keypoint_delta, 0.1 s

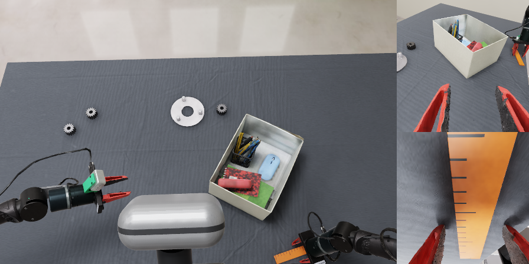R 331 1195 111, -31 94 -10, 30 0 -95, 53. L -217 922 264, 89 34 29, 35 -11 -93, 39. Camera 1208, 0 90 43, 100 0 0

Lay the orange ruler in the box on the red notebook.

R498505500511500459485500540 L500500500502500496499501504
